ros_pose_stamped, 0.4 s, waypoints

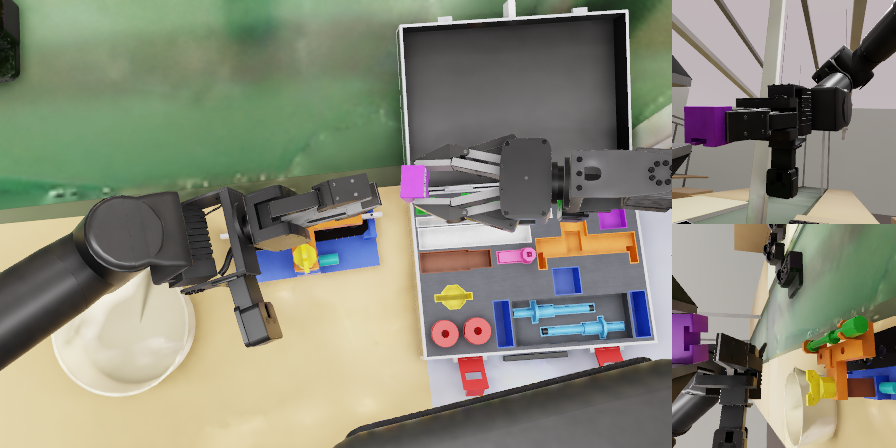R 307 -75 269, 26 91 -31, -96 26 -4, 34. L 314 -7 260, 4 -96 26, -5 -26 -96, 40. Camera 190 50 904, 15 -3 -99, -22 -98 0
right_pose: {position: {x: 0.3067, y: -0.0755, z: 0.2693}, orientation: {x: -0.500, y: 0.637, z: 0.344, w: 0.475}}
right_gripper: {position: 0.0338}
left_pose: {position: {x: 0.3144, y: -0.0065, z: 0.2602}, orientation: {x: 0.029, y: -0.606, z: 0.795, w: 0.006}}
left_gripper: {position: 0.0396}

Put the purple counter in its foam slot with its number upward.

right_pose: {position: {x: 0.3141, y: -0.1140, z: 0.2941}, orientation: {x: -0.464, y: 0.774, z: 0.216, w: 0.373}}
right_gripper: {position: 0.0000}
left_pose: {position: {x: 0.3351, y: 0.0034, z: 0.2678}, orientation: {x: 0.228, y: -0.609, z: 0.756, w: 0.075}}
left_gripper: {position: 0.0354}
